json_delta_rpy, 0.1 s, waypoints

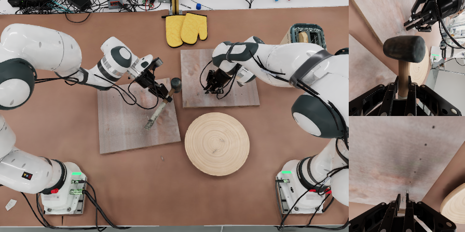R 411 -141 52, -12 47 -87, -96 -28 -1, 18. L 331 50 123, -45 -67 -59, -34 -48 81, 26. Camera -97 -4 1034, 36 3 -93, -1 -100 -3

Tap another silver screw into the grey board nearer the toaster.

{"right": {"position": {"x": -9.6, "y": -1.8, "z": 38.2}, "rotation": {"roll": -0.1, "pitch": 1.1, "yaw": -0.3}}, "left": {"position": {"x": 0.1, "y": 0.0, "z": 0.4}, "rotation": {"roll": 0.2, "pitch": -0.2, "yaw": -0.1}, "grip": 0.00}}
